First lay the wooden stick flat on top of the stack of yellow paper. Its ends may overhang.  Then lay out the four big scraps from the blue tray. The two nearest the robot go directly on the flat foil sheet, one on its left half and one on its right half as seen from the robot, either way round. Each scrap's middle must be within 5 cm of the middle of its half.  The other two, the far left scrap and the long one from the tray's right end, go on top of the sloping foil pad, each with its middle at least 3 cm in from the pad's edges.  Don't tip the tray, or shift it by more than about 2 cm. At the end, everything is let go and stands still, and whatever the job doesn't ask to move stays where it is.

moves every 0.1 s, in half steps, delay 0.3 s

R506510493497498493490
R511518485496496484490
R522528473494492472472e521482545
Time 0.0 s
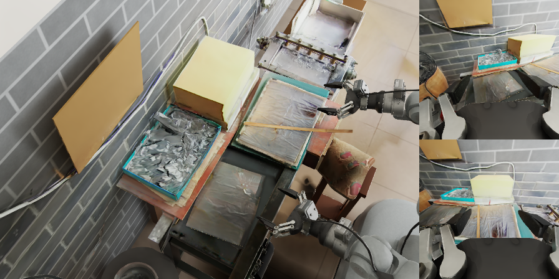C560 R594777453408524531532502595101e746752395 L544779359426525562564500577101e665748252

R529536463493490464477e521484561
R530538455492486460463
R529540453489488459474
R524534461491488465477
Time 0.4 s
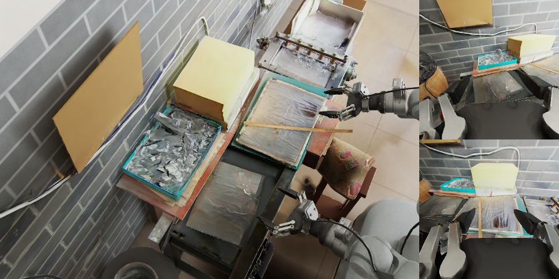C560 R597783449412539527529501596080e748751400 L544779359426525562564500577101e665748252

R520528463492488467490e485430757
R521528471498488471495e469424738
R520524473499490475500e455440666
R512516481499492485500
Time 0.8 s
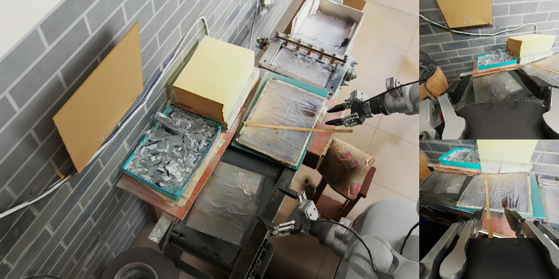C560 R602792442424563516523502597046e748748418 L544779359426525562564500577101e665748252

R503506486499494492500
R504506492e485488529
Re492492518
hold
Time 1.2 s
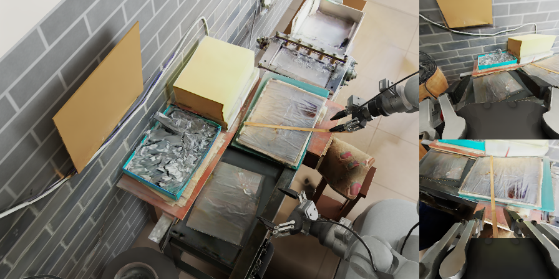C560 R604797437434574511518501598043e742738448 L544779359426525562564500577101e665748252

hold
hold
R487516505
R478530508500498500500
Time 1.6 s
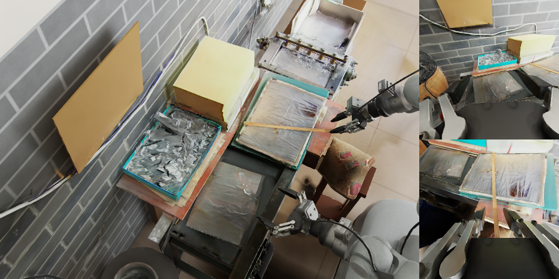C560 R604797437435575511517501599043e740737452 L544779359426525562564500577101e665748252

R481526507e473492536
R483522506e471484543
R485522506
R487522505
R488518502500498500500e478490526
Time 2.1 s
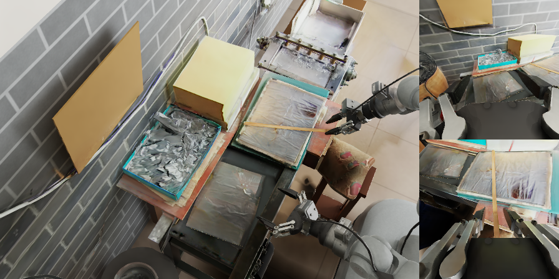C560 R601801438434575510517501599043e737738455 L544779359426525562564500577101e665748252

R492510501e477478536
R493510505
R493510503
R493512503e480492520
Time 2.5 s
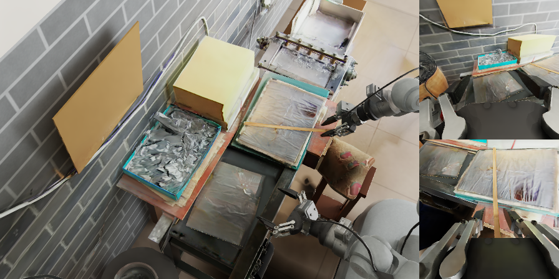C560 R598805438434575509516501599043e732737459 L544779359426525562564500577101e665748252

R492514501e476488526
R493510503
R496506501500500500460
R499502503500500500460
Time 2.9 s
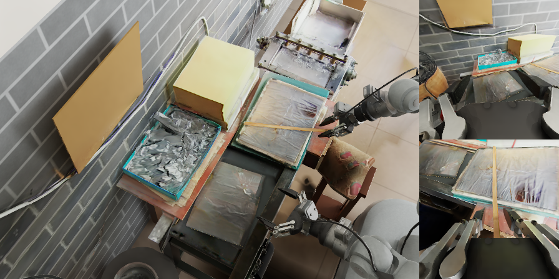C560 R597807439434575509515501599043e729736463 L544779359426525562564500577101e665748252

R502502499500500500469
R502502499500500500489
R500500500500500500490
R500500500500500500490
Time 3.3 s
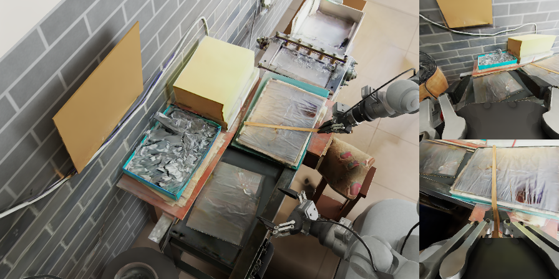C560 R596808439434575509515501599011e727735465 L544779359426525562564500577101e665748252

R500500500500500500490
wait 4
R500480500
R501460502
R488426509501492502490
R480406514499486503490e481424556
R465380526500482506490e474402567
R460370530502478506490
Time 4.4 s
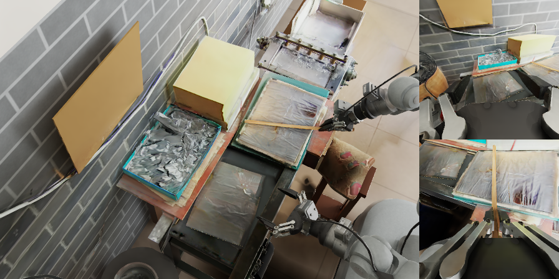C560 R597803439435576508514501599011e727732467 L544779359426525562564500577101e665748252

R444380544502474506490
R429390561503474507490
R411426587505478507490e444430544
R402454597504478505490e426446541
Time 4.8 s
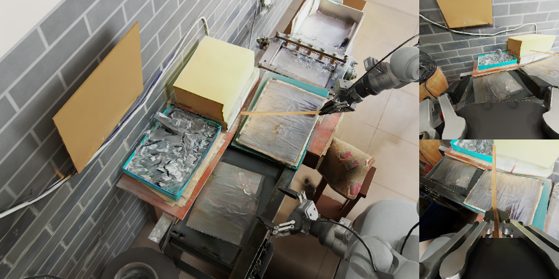C560 R589779442434575495496504600011e722715478 L544779359426525562564500577101e665748252

R396482603501478502490
R383488616503478503490
R388496617503482503490
R395502601499482503490
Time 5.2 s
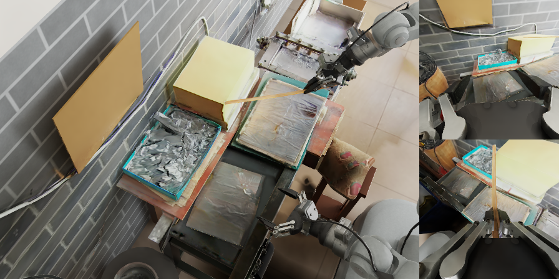C560 R572769455433572483478503598011e711707484 L544779359426525562564500577101e665748252

R396502603499482503490
R396502605501482502490
R401502601501484502490
R406502597501486502490
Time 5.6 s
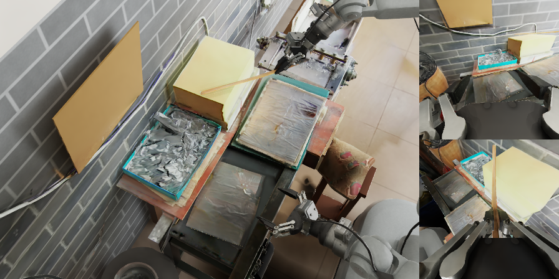C560 R553769471435571473464502593011e693709487 L544779359426525562564500577101e665748252

R433518577501492502490
R455530557500498500490
R484538532
R493530515
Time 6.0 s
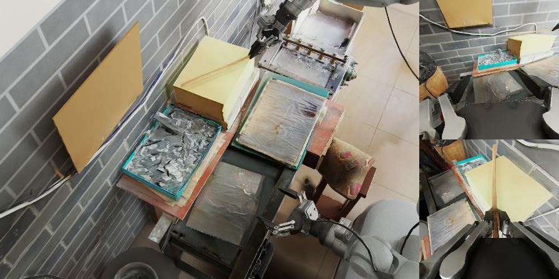C560 R534770487438570464451501587011e669710486 L544779359426525562564500577101e665748252

R498520505
R499518498
R499508498500498500526
R500504500500498500526
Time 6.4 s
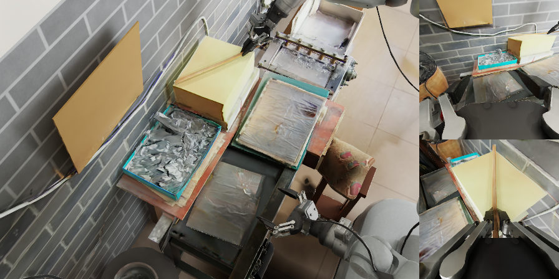C560 R530775493438570464451501587011e660711483 L544779359426525562564500577101e665748252

R499502498500500500522
R499500498500500500506
hold
hold
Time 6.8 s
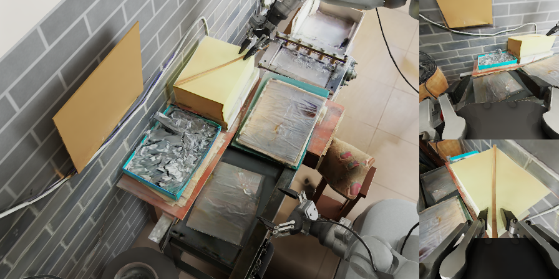C560 R530777493439570464450501587032e659711482 L544779359426525562564500577101e665748252

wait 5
R505478502 L485506510497500497500
R511456507 L469512520493502492500
R525434516 L438518540489504487500
R536426523 L414526556483506483500
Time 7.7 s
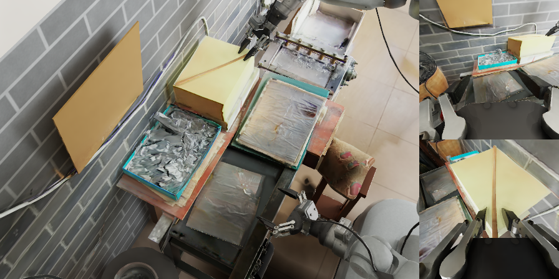C560 R531777493439570463450502587036e660711483 L544780359426526562564501577101e663749253

R547422529 L397524568480506482500
R550422530 L391524573482508479500
R544438526 L389524574481508477500e264486520
R536450521 L386528571479506478500e218416488
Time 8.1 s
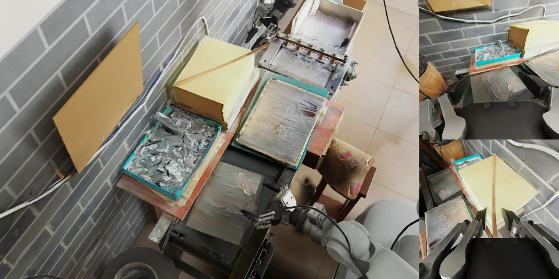C560 R537766496439571463450502587036e666706486 L532786367432542560566501575101e646757259

R524466512 L382538561471508481500e222376506
R515474511 L379538560471508481500
R506488504 L390530554475508484500
R503494503 L398526547477506485500e354384584
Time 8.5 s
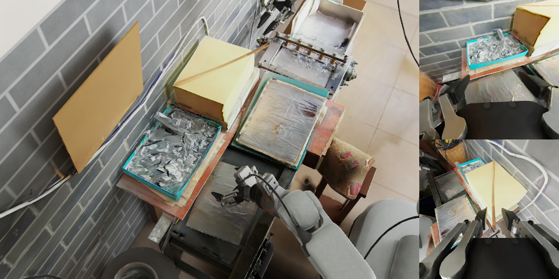C560 R546755501439570463450502587036e674702488 L512792382444560557570497572101e604755267

L420522532481502488500e397404573
L436514522485502493500
L461512515492502495500
L471510509494500496500
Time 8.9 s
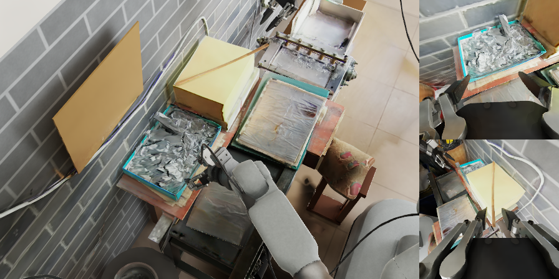C560 R547753502439570463450502587036e675701488 L494799393457575549573497568101e570734279

L486506503e483478517
L494502502
hold
hold
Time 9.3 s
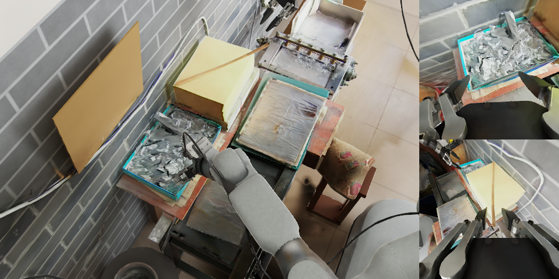C560 R547752502439570463450502587036e675701488 L487801397460580546573498568101e561725287

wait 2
L488526509
L483546517
L488542513
L488536509e486482526
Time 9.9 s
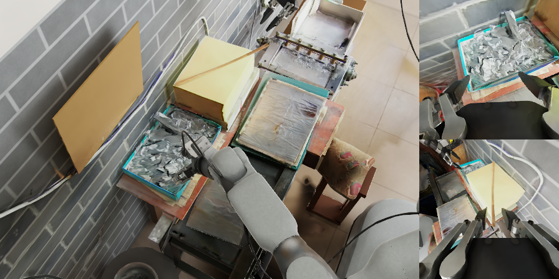C560 R547752502439570464450502587036e675701488 L486801397460580545574498568101e560724289

L485532510e483476528
L484530508
L488524507
L491518505
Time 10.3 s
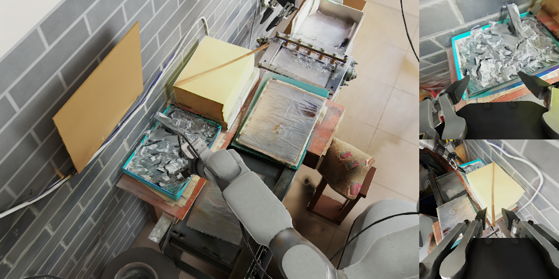C560 R547752502439570464450502587036e675701488 L483809400460579546573497568101e559724294

L493516505e492484518
L494516507e490480519
L493514505
L493512505
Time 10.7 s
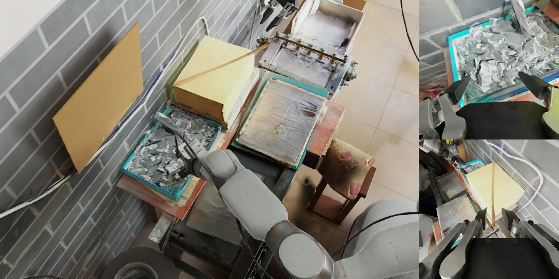C560 R547752502439570464450502587036e675701488 L481813402460580546573498568101e558723299

L494512507
L495508504
L499506503498500501460e495486508
L500504500498502501460e493486505
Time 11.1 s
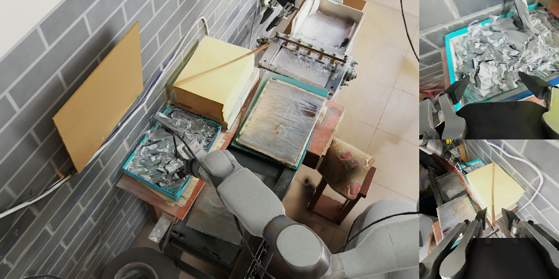C560 R547752502439570464450502587036e675701488 L480815403460580545573498568101e556721302

L500500500499502503460
L500498500501500502460
L502502499500500500460
L502502499500500500460
